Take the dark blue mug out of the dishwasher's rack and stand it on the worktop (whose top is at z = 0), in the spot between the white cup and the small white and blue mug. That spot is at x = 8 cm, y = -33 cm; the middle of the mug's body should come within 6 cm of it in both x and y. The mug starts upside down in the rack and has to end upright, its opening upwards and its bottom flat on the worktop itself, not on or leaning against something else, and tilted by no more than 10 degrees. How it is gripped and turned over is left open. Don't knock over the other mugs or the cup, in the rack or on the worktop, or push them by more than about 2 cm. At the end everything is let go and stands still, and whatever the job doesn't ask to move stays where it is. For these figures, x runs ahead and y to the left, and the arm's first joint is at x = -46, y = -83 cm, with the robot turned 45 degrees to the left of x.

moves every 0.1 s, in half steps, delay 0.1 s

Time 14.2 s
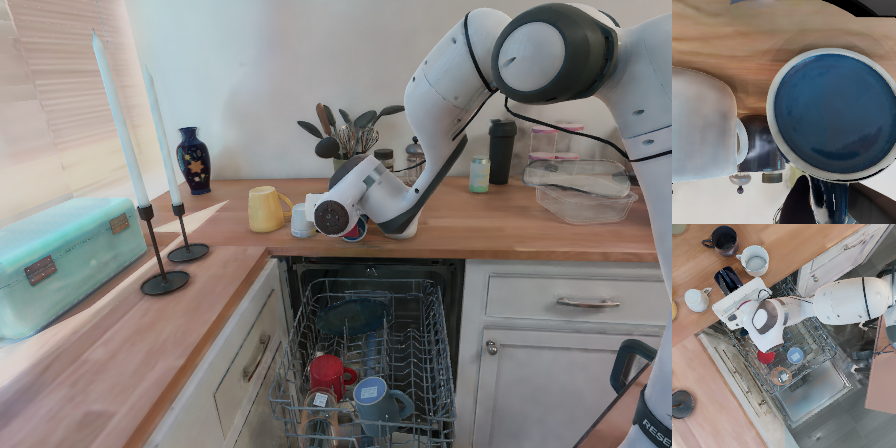C523 R508588502517530594402499518026e571501380

R503474480442500509500
R502474479442498509500
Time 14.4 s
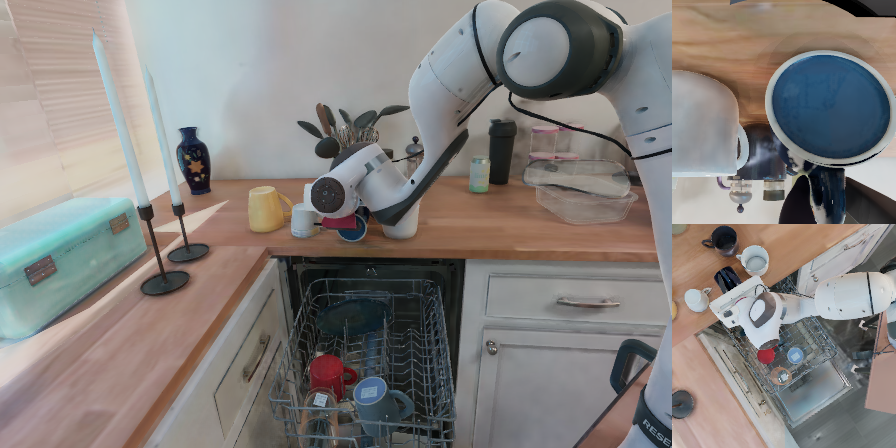C523 R508588503518540590402499520026e572500380

R499478476442496509500
R495480474440496510500
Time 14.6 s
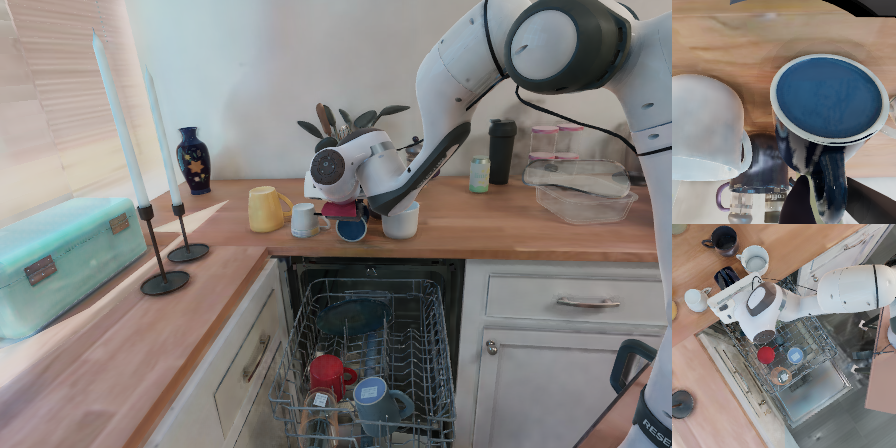C523 R509587502517554583402500521026e575499380

R493484476442496512500
R491484476442494512500
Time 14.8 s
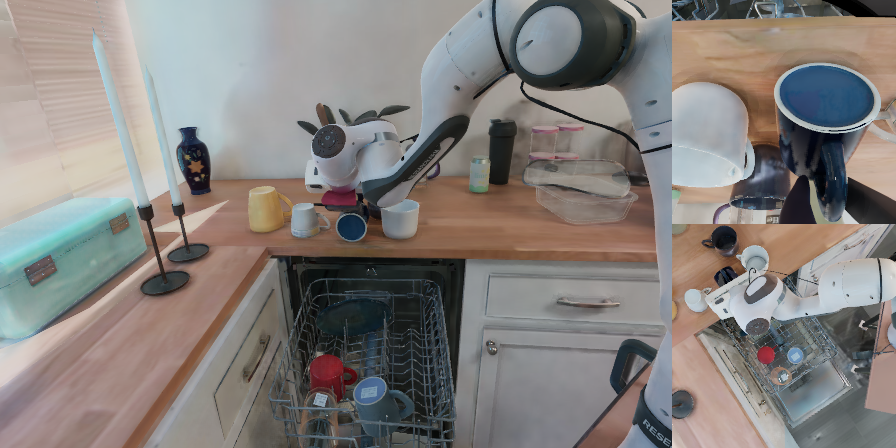C523 R509588502516569571402500522026e578498382

R489486477445494512500
R489488477445494512500
